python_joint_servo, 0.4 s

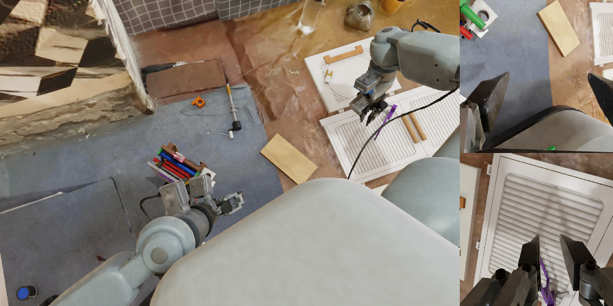R joints -12 16 -66 66 2 16 -63, 232 -573 145, -31 7 -95, 95 13 -30, 21. L joints 26 -46 45 -140 -121 18 -70, 222 -52 359, 18 -51 -84, -32 -84 43, 73. Camera 98 18 1202, 25 -15 -96, -52 -85 0
right.servo_j([-0.216, 0.288, -1.147, 1.153, 0.043, 0.288, -1.092])
right.gripper.move(0.021)
left.servo_j([0.452, -0.808, 0.784, -2.447, -2.109, 0.319, -1.218])
left.gripper.move(0.073)

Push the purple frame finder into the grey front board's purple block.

right.servo_j([-0.227, 0.190, -1.185, 1.272, -0.244, 0.287, -0.893])
right.gripper.move(0.020)
left.servo_j([0.414, -0.801, 0.819, -2.448, -2.115, 0.295, -1.202])
left.gripper.move(0.074)
